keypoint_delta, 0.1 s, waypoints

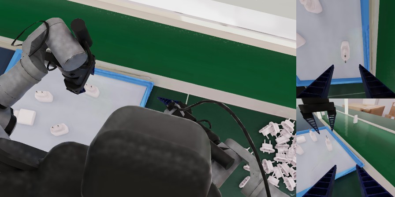R 19 1038 280, -67 33 67, 71 1 71, 46. L -191 1045 355, 1 100 1, 39 -1 92, 58. Camera 1167, 0 96 28, 100 0 0

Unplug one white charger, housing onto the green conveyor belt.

R501499500499501499499501499 L500548498497501495500500503
